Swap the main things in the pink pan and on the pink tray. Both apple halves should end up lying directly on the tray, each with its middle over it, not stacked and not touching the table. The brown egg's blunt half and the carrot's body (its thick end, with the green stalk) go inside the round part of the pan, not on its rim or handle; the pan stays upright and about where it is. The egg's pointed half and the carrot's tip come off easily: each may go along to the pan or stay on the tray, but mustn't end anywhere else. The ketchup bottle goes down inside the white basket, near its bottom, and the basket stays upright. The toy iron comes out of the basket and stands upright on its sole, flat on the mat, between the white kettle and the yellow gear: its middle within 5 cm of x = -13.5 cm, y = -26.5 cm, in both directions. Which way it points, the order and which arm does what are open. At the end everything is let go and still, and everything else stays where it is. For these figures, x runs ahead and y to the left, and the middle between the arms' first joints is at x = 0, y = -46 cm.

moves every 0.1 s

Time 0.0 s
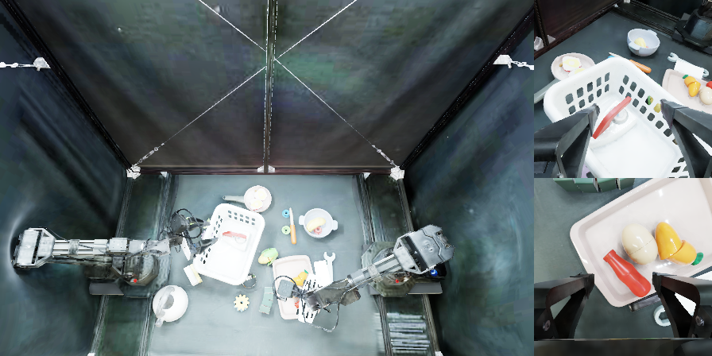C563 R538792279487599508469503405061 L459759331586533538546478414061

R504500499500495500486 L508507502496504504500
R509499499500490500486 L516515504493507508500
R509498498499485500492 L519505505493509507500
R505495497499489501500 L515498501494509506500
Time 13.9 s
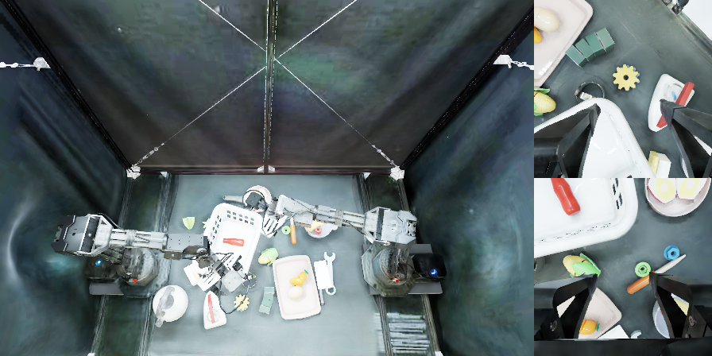C563 R515771343492599510446505416054 L479765290544580459436496423059

R573482522501514503500 L541485543482468458500
R547486515501509503500 L527490532490475471500
R547488514501509503500 L524493538500471478500
R557489516500511502500 L524491536503473481500
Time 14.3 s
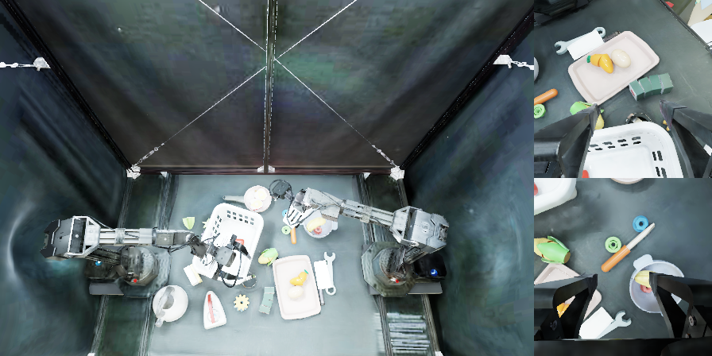C563 R535768349493599512436504423054 L489761303581553475464511407059

R543489513500508502500 L519494532505476486500
R521492509501505503500 L509501521502483494500
R530494508501505502500 L512504533506473502500
R552492513500509502500 L518503545512464507500
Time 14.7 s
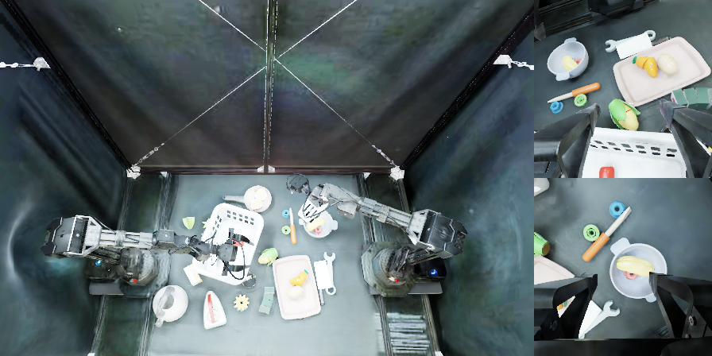C563 R548766353493599512430504429054 L493761314587549504493522403059

R569489522500513502500 L520497549513464513500
R548492516500510502500 L514497536507474516500
R547494514500510501500 L512500541501470524500
R554494513500512501500 L511502548489469533500
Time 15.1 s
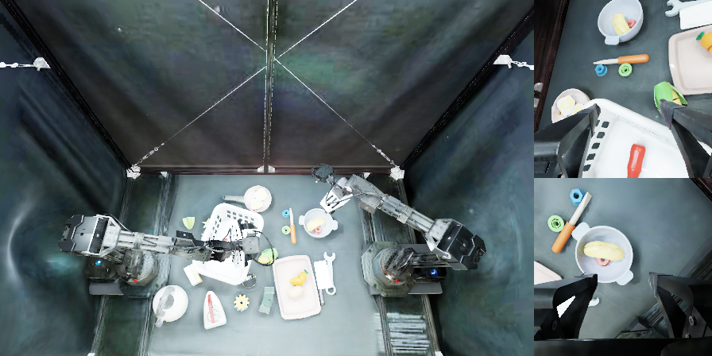C563 R567764359494599513421503439054 L498761328564566538520534408059

R569492520500518501500 L509503554480469538500
R562494518500513501500 L506503559469475534500
R551496514500506501500 L503504559463480528500
R527498507 L500503560469483515500
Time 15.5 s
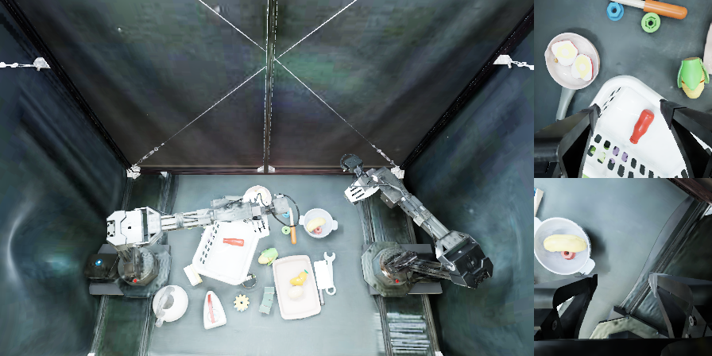C563 R588762366495599514413503450054 L499765348520596521535513407059

R510499502 L498502559477484506500
L498507558489477500500
L498512556497471497500
L499521552502472496500
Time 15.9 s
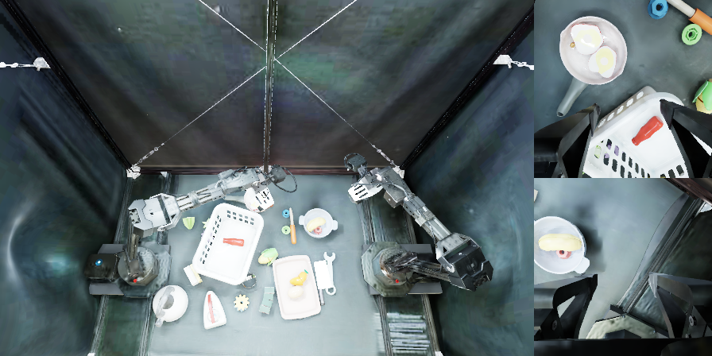C563 R590762366495599514413502451054 L497771366512599510561501420059

L499528548504476496500
L501538539505478497500
L500546531504478498500
L501545520503483499500
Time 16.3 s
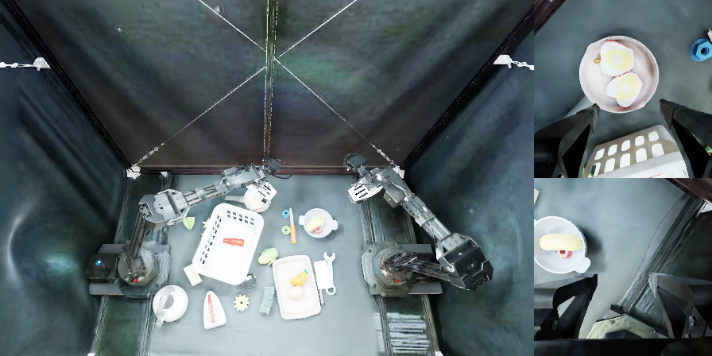C563 R590762366495599514413502451054 L497785377510598517580502441059

L500538515503488499500
L500520511503494499500
L500506508502498499500
L499498506
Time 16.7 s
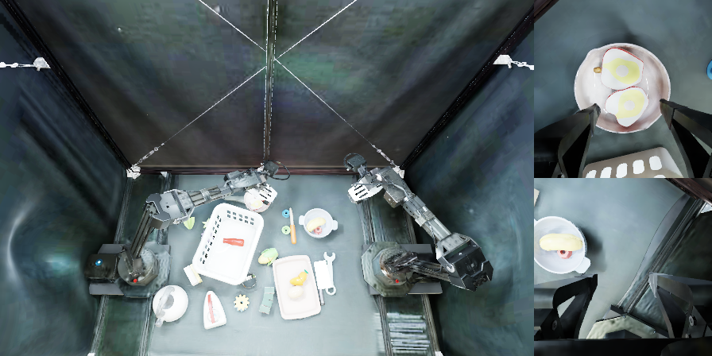C563 R590762366495599514413502451054 L497794379509598519584502446059

L499497506
L499495506
L499495506
L499495506
L499495506
L499495506
L499495505
L500496504
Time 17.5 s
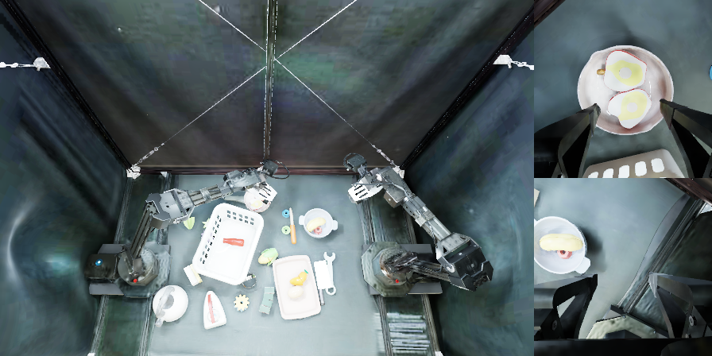C563 R590762366494599514413502451054 L497794380509598519585502447059

L500496502
L501496501
L501496501
L501496501
L501496501
L501496501
L501496501
L501496501
L501496501
L500497500
L501497501
L501497500
L501498500
L501498500
L501510503500497499500
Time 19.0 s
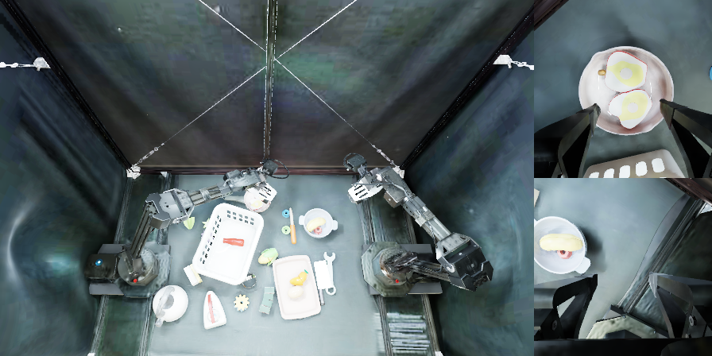C563 R590762366494599514413502451054 L497793380510598520585502447059

L501521505500494498500
L500526505499495499500
L497530504499497501500
L497528501
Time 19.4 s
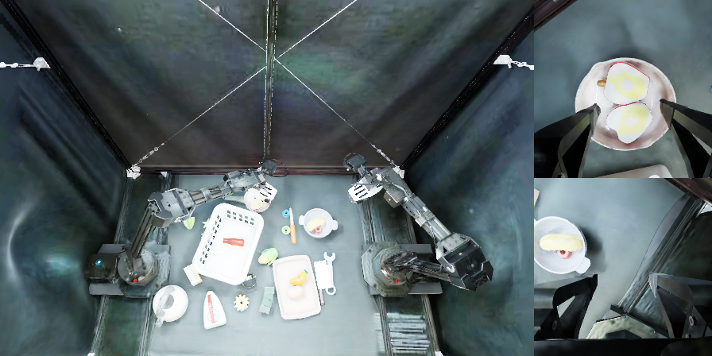C563 R590762366494599514413502451054 L498798382512597521588500452059

L498526501
L497526500498500502500
L497525501
L496521500498500502500
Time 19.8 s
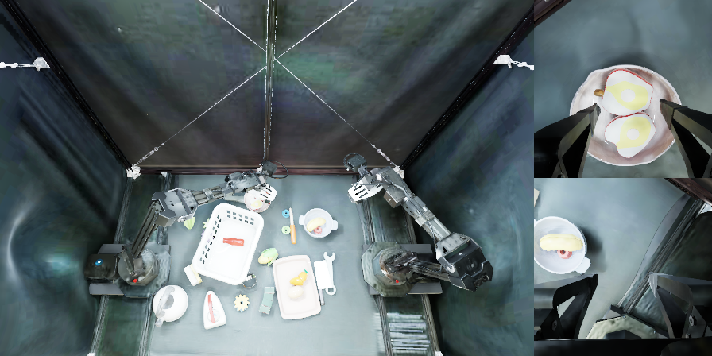C563 R590762366494599514413502451054 L499802383512597522588499452059

L496516498498500503500
L496512498
L497511497
L498510498
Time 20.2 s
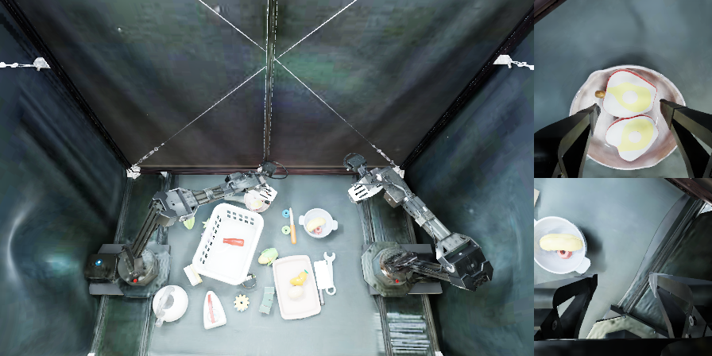C563 R590762366494599514413502451054 L498804383511597521588500452059

L498510498
L498509498
L498509498
L498509498
L498509498
L498509498
L498509498
L499507498
L499507498
L499506498
L499506498
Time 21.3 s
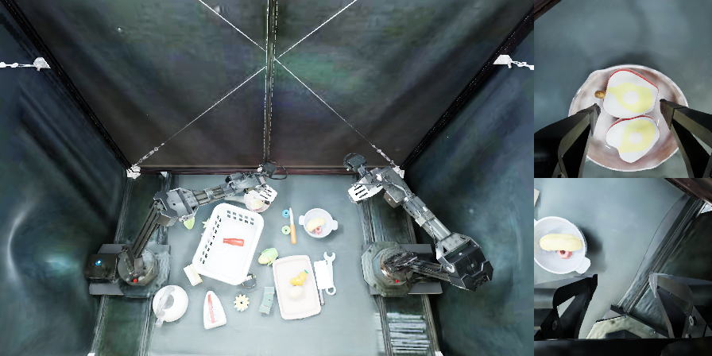C563 R590762366494599514413502451054 L498805383511597520588500452059

L499506499
L499504499
L499504499
L500503499
L499504499
L499504499
L499504499
L499504499
L500503499
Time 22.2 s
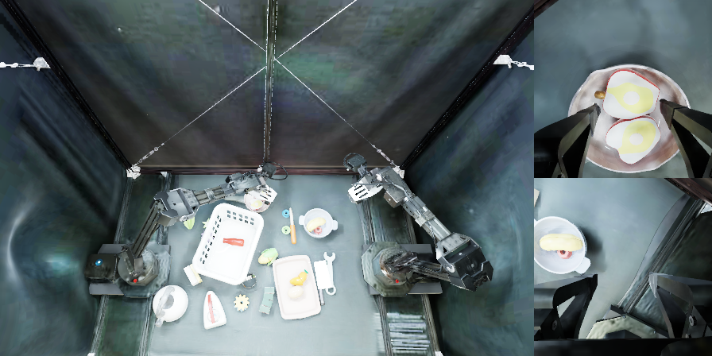C563 R590762366494599514413502451054 L498805383510597520588501452059

L499504499500500500460
L499504499500500500460
L499503499500500501460
L499503498499500501460
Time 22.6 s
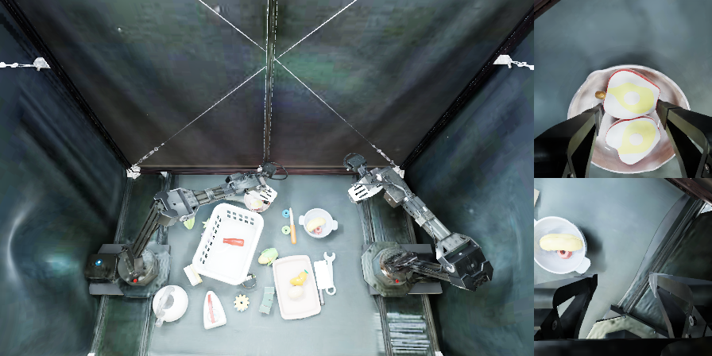C563 R590762366494599514413502451054 L498805383511597521588500452050

L498503498499500501460
L499503498
L499503498
L498484495500502500490
L497465492500505500490
L508447478500511499490
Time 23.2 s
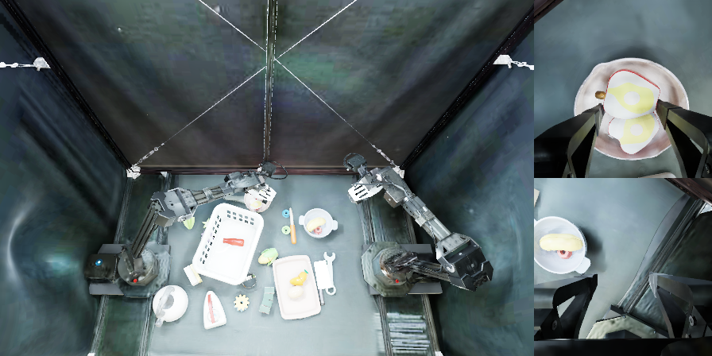C563 R590762366494599514413502451054 L497802382510598520587501451050

L520440463501516498490
L537454446501521497490
L547469435501525496490
L549484429501524496490
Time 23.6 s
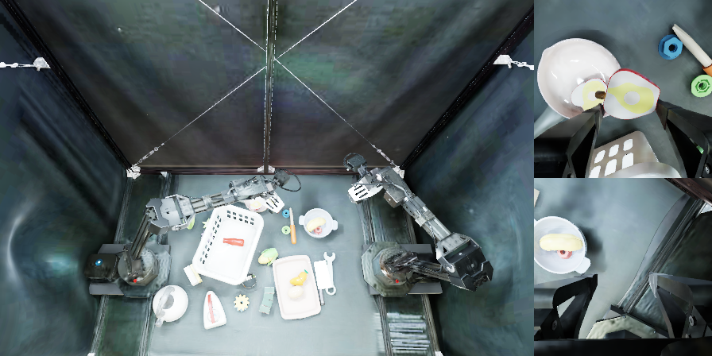C563 R590762366494599514413502451054 L508787365516597517571500430050

L548490430501521496490
L544497429500520497490
L542501428500520498490
L538501426500519498490
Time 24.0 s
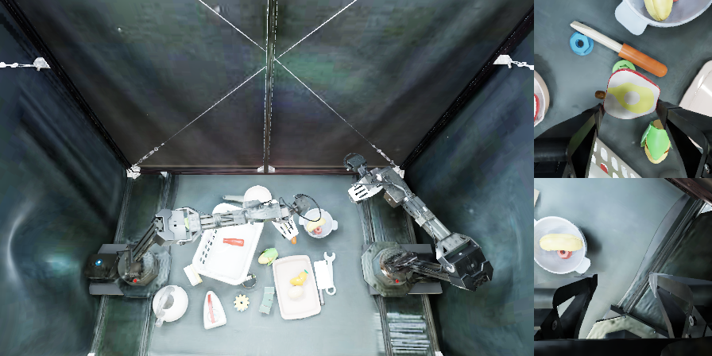C563 R590762366494599514413502451054 L523785341523596513553498415050

L536500425500519498490
L533500423499520498490
L531500422499520498490
L527500421499519497490
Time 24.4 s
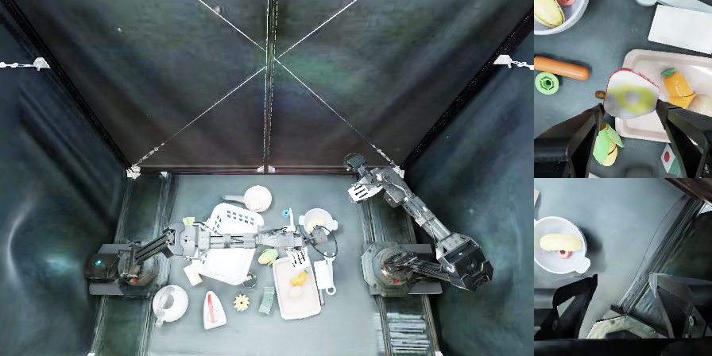C563 R590762366494599514413502451054 L534786316528596506532497405050

L524500419499519497490
L521503418499523497490
L519507418499526496490
L514523432499523498490
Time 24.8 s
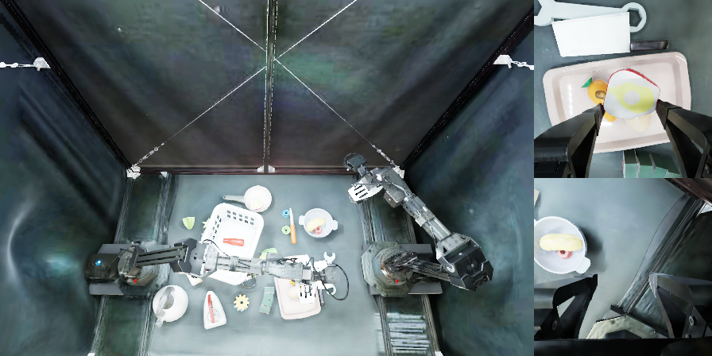C563 R590762366494599514413502451054 L542788289531595498504496400050

L511537445499518499490
L508539467499513500490
L506533485499509499490
L504525494499505499490
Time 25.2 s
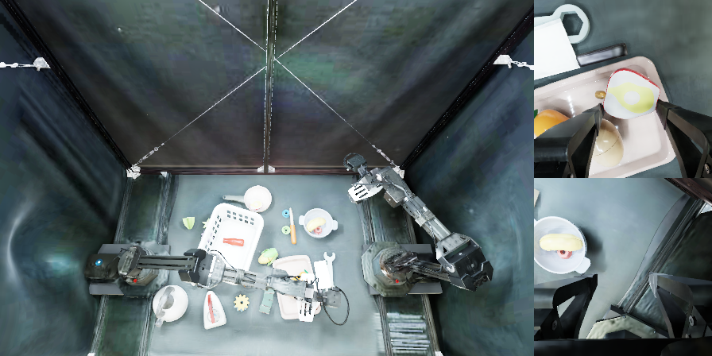C563 R590762366494599514413502451054 L544801278531595492489496401050

L502520497
L499515499
L499508499
L499504499
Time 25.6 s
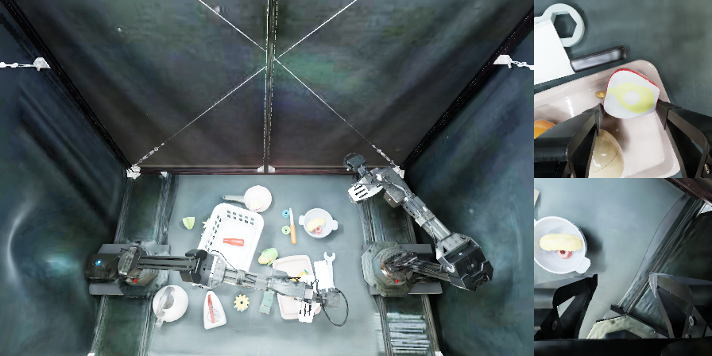C563 R590762366494599514413502451054 L544804278531595492488495401050

L499503500
L499503500
L499503500
L499503500
L499503499
L499503500
hold
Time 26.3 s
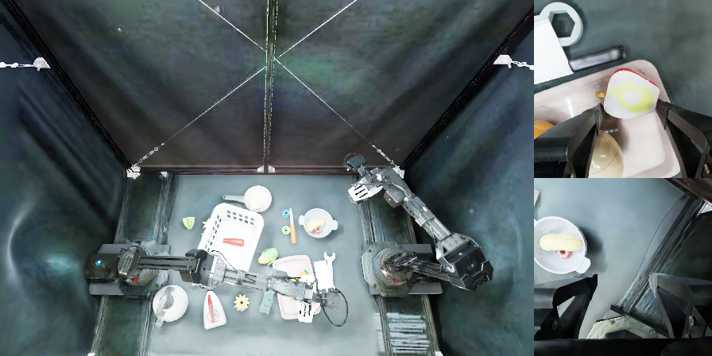C563 R590762366494599514413502451054 L544805278531595492488495401050

hold
hold
L499501500500500500514
L500500500500500500511
L500500500500500500509
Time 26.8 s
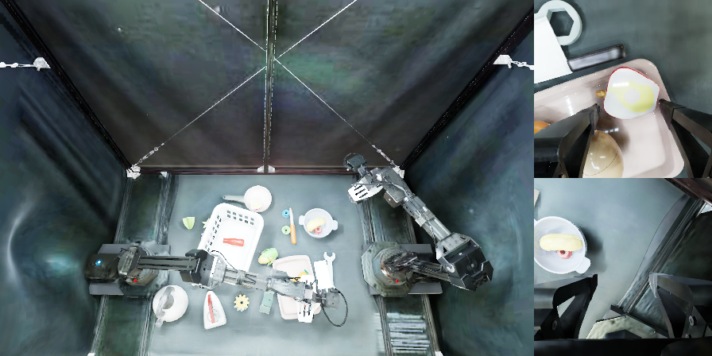C563 R590762366494599514413502451054 L544806278531595491488495401059

hold
hold
hold
L495481502500501500500
L491464503499503500500
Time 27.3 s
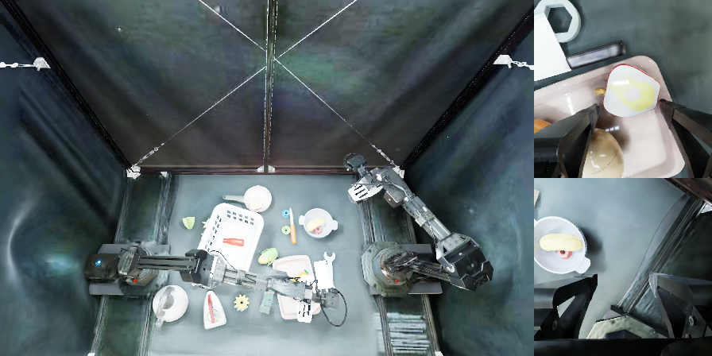C563 R590762366494599514413502451054 L543805278529595491486495401059

L491452523500510500500
L495447542501515499500
L498459564503519498500
L500470574504522496500
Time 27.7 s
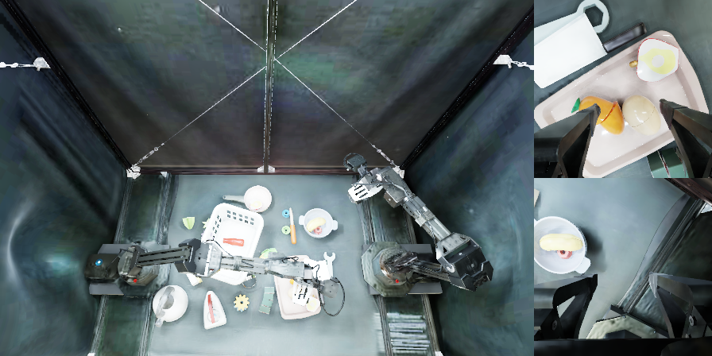C563 R590762366494599514413502451054 L541793293527596488464498407059

L498477576504522495500
L494481573503521495500
L489481570502521495500
L484482570502521495500
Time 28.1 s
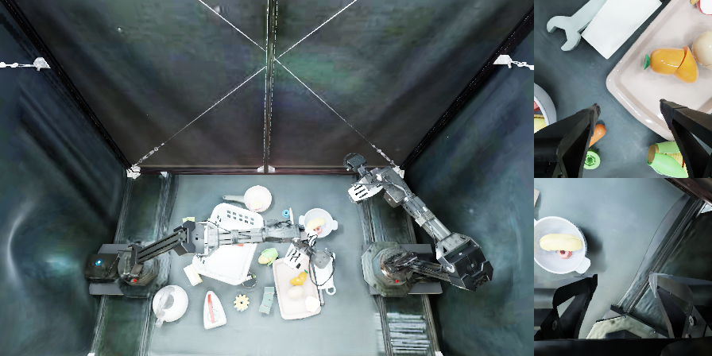C563 R590762366494599514413502451054 L539790320527595484438505422059

L478481569502521497500
L474481567501521499500
L467482563500521504500
L464480561500521506500
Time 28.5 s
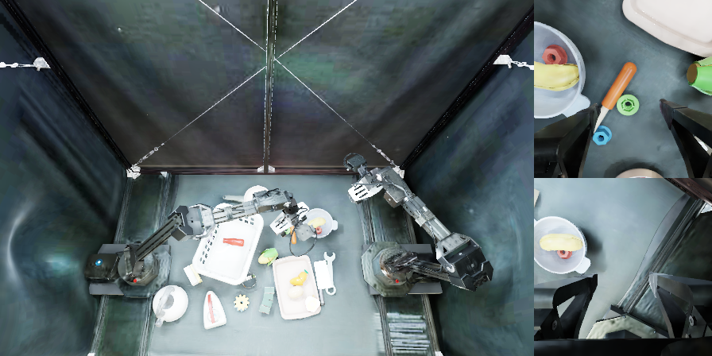C563 R590762366494599514413502451054 L528786345520596479418504442059

L460483558501521508500
L456489555502521509500
L451493553503523510500
L449494551504524511500
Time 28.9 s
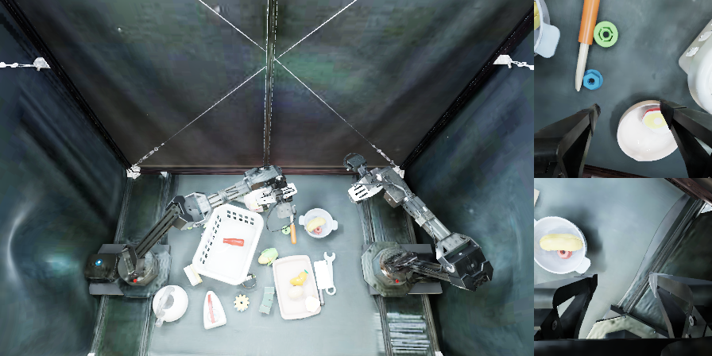C563 R590762366494599514413502451054 L512783365503598479405496469059

L452503546505522509500
L456514541504520507500
L470522524503514504500
L483524510502509501500
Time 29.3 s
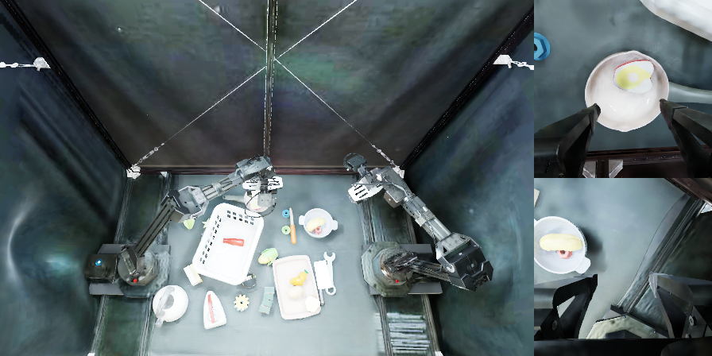C563 R590762366494599514413502451054 L499790378491598484401489490059

L494514500501504500500
L499503496
L500495496
L500494496
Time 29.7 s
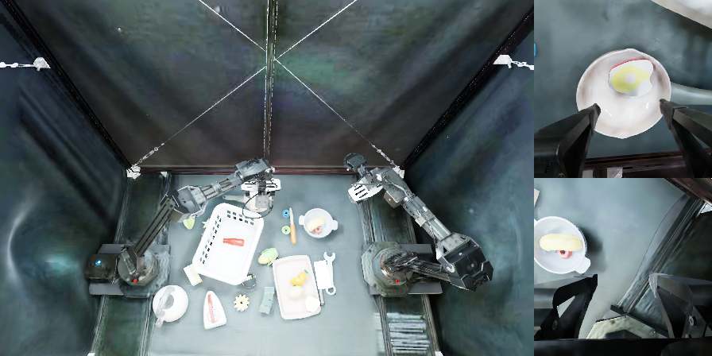C563 R590762366494599514413502451054 L498794379490598485401489492059

L501493496
L500495497
L501495496
L501495496
L502494496
L501495497
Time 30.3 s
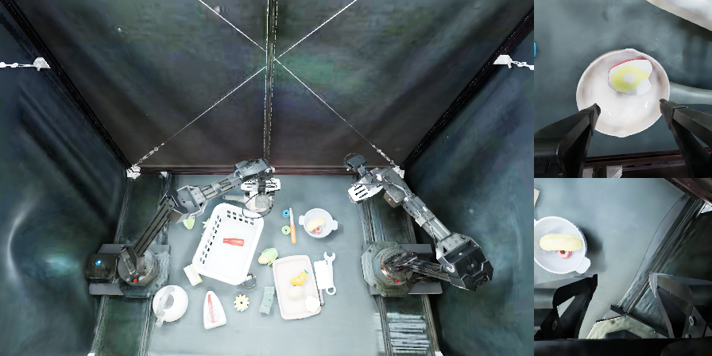C563 R590762366494599514413502451054 L498793379490598485401489492059

L501496497
L501496497
L501497497
L501497497
L501497497
L502497497
L501498498
L501498498
L501498498
L501498498
L501498498
L501498498
L501498498
L501498498
L501498498
L499510499500506500500
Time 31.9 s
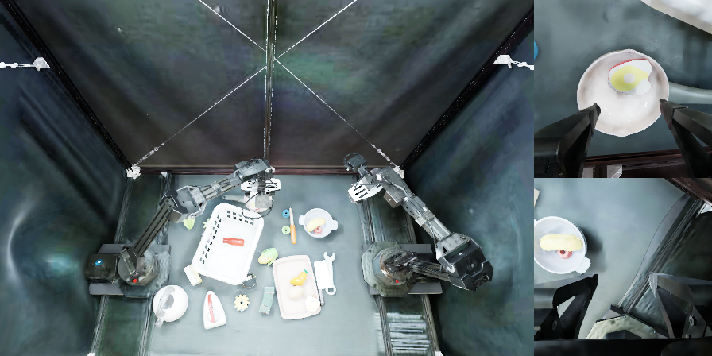C563 R590762366494599514413502451054 L497793378490598485401489494059

L497522499499511500500
L497524499499509500500
L496523498499505501500
L496521498
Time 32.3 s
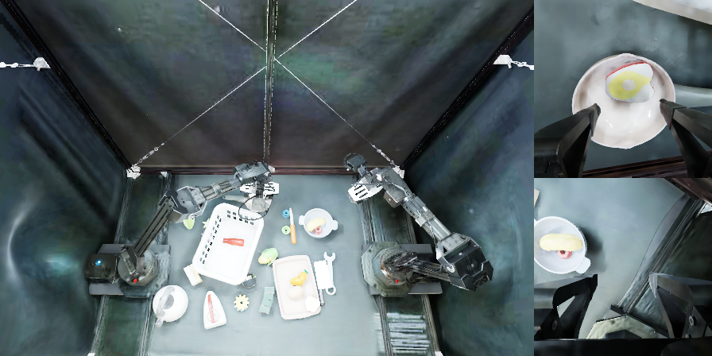C563 R590762366494599514413502451054 L497799378490598486401490503059

L497521498
L497521497
L497523497
L497519497
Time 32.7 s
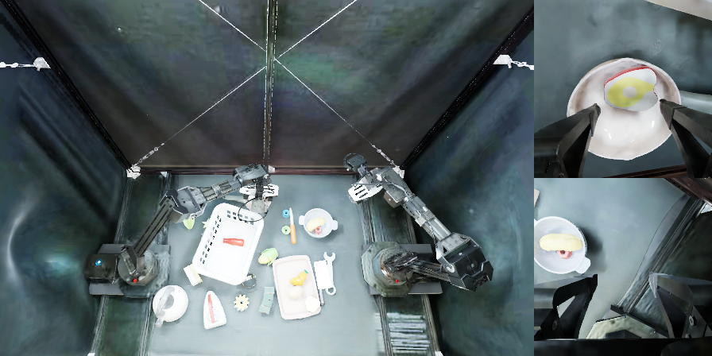C563 R590762366494599514413502451054 L496803378490599486400491503059

L497513497
L498510498
L498510498
L498509498
L498509498
L498509498
L498509498
L499508498
L498509498
L498509498
L498509498
L498509498
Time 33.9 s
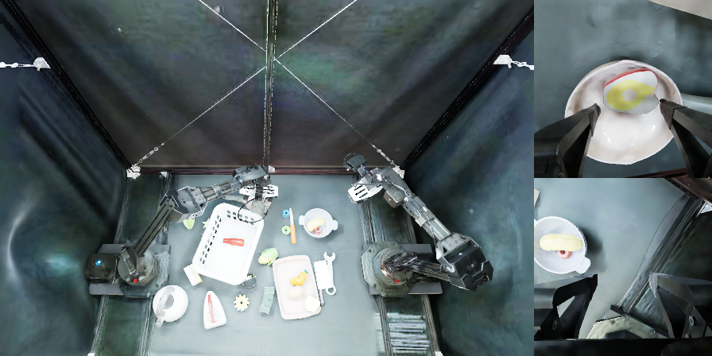C563 R590762366494599514413502451054 L496804378490599486401490503059

L498509498
L498507498
L499504498
L500502499
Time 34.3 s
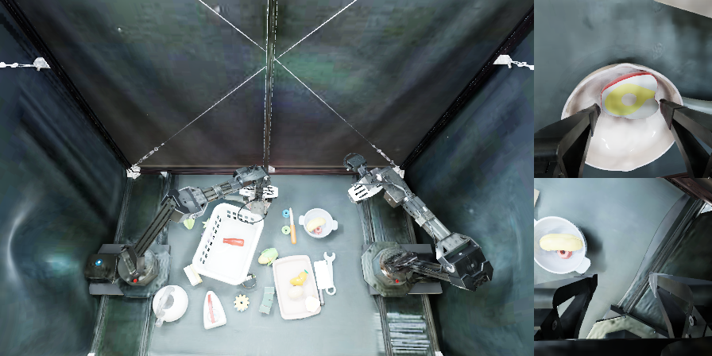C563 R590762366494599514413502451054 L496806377489598485401489503059

hold
hold
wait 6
L500500500500500500460
L500500500500500500460
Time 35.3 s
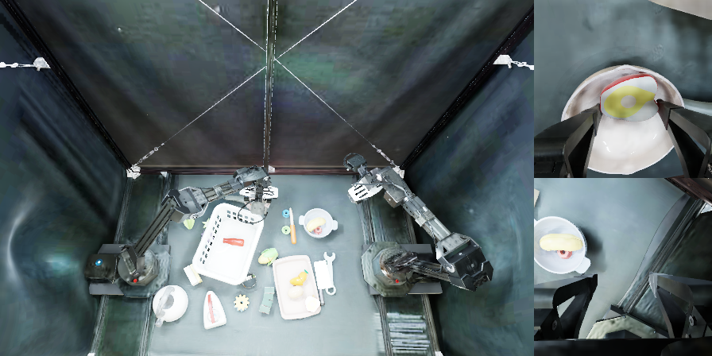C563 R590762366494599514413502451054 L496806377488598485401489504053

L500500500500500500460
L500500500500500500460
L501499500500500500460
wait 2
L502481502
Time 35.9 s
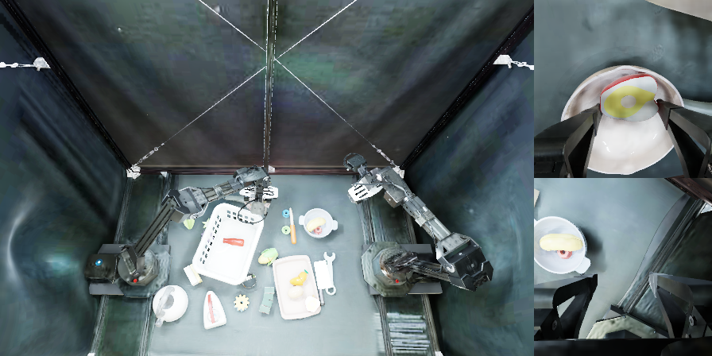C563 R590762366494599514413502451054 L496805377488598485401488504053

L504463504
L518447495501499497490
L530438486502499495490
L546452470504499489490
